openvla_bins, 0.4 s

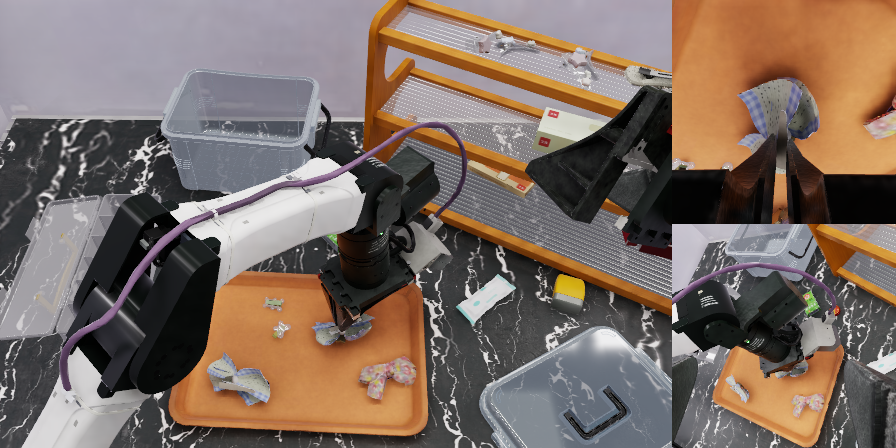R 202 -41 528, -42 -53 74, 82 12 56, 92. L 12 125 813, 9 62 78, 50 65 -58, 5. Camera 734, 0 -65 -76

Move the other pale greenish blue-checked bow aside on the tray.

128 128 128 128 128 128 255 129 135 135 128 129 128 2
